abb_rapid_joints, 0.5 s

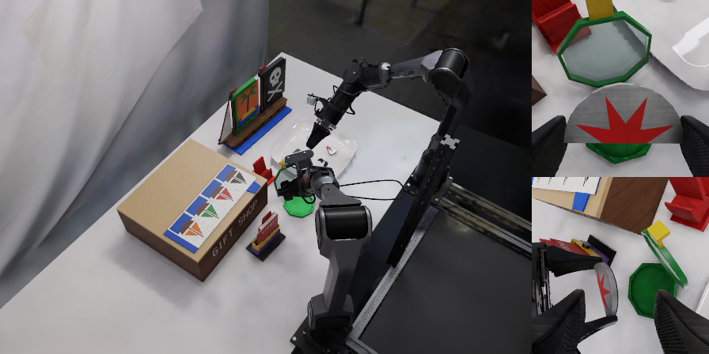R joints 6 94 -55 63 58 -48, 306 -93 181, 14 76 -63, 34 -64 -69, 47. L joints -49 97 -53 8 20 -21, 267 9 109, 39 -36 -85, -60 -79 6, 79. Camera -109 693 1158, 36 -49 -79, -81 -59 0
T_ROB_R: MoveAbsJ [6.4,94.1,-54.6,63.3,58.0,-48.1], vmax, fine, tool0;
T_ROB_R: g_MoveTo 46.8;
T_ROB_L: MoveAbsJ [-49.0,96.7,-52.7,8.3,19.9,-20.8], vmax, fine, tool0;
T_ROB_L: g_MoveTo 79.2;

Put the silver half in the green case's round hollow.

T_ROB_R: MoveAbsJ [3.5,101.0,-59.8,54.2,55.5,-69.8], vmax, fine, tool0;
T_ROB_R: g_MoveTo 50.9;
T_ROB_L: MoveAbsJ [-47.8,117.8,-75.4,-0.2,44.5,-5.4], vmax, fine, tool0;
T_ROB_L: g_MoveTo 68.3;
